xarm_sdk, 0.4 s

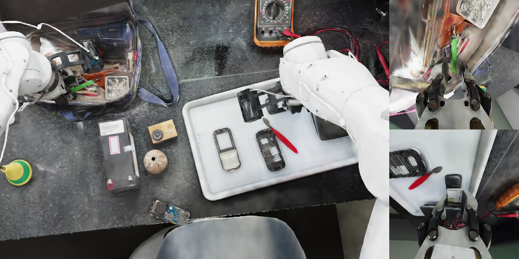R 445 -225 41, 1 1 -100, 99 14 1, 31. L 515 273 61, 5 -16 -99, -96 -28 0, 19. Camera 192 17 1148, 18 -2 -98, -11 -99 0
right.set_servo_cartesian([445.0, -224.6, 41.5, 179.6, -0.2, 98.1])
right.set_gripper_position(221)
left.set_servo_cartesian([515.0, 273.1, 60.8, -179.9, -9.9, -73.5])
left.set_gripper_position(138)

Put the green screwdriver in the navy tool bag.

right.set_servo_cartesian([444.3, -225.8, 23.2, 179.9, -0.3, 98.2])
right.set_gripper_position(187)
left.set_servo_cartesian([515.3, 272.6, 90.6, -180.0, -9.9, -73.4])
left.set_gripper_position(185)
